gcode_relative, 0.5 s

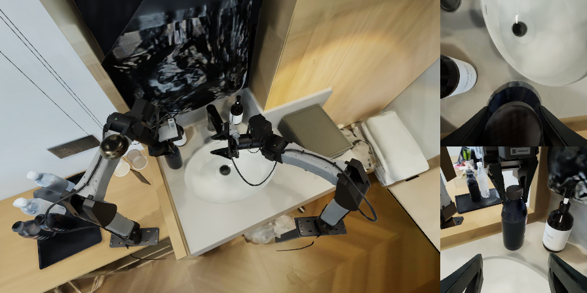R 279 44 177, 6 97 -22, 100 -6 -1, 60. L 292 217 153, 10 -45 -89, -97 -23 1, 44. Camera -102 46 889, 46 -3 -89, -6 -100 0

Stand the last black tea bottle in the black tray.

T2 G91 G1 X0.1 Y-0.9 Z4.7 A-0.7 B-0.8 C-0.1 S0.0
